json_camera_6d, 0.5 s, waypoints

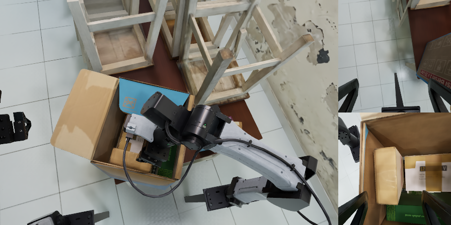R -74 99 619, -61 37 70, 17 -81 57, 75. L -420 36 558, -15 -7 99, 98 -12 15, 98. Camera 1062, 11 -38 -92
{"right": {"position": [-0.074, 0.099, 0.619], "rotation": [-0.777, -0.461, -0.429, 0.167, -0.808, 0.565], "gripper": 0.075}, "left": {"position": [-0.420, 0.036, 0.558], "rotation": [-0.109, -0.991, -0.083, 0.982, -0.120, 0.145], "gripper": 0.098}}

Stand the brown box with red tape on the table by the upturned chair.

{"right": {"position": [-0.086, 0.118, 0.628], "rotation": [-0.853, -0.431, -0.295, 0.124, -0.716, 0.687], "gripper": 0.074}, "left": {"position": [-0.420, 0.036, 0.558], "rotation": [-0.109, -0.991, -0.083, 0.982, -0.120, 0.145], "gripper": 0.098}}
